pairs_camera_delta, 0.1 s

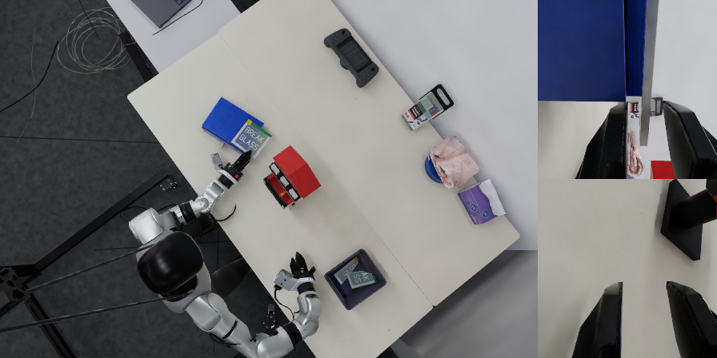R 83 244 1391, -23 -69 69, 45 -70 -55, 24. L -64 -79 1459, 64 -76 12, 0 -16 -99, 20. Camera 1504, 0 -15 -99

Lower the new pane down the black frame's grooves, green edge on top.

R: position x=+0 y=+0 z=+0 rotation rx=-0.1 ry=+0.0 rz=+0.0 | L: position x=-1 y=-2 z=+1 rotation rx=+0.1 ry=-0.4 rz=+0.0 grip=+1
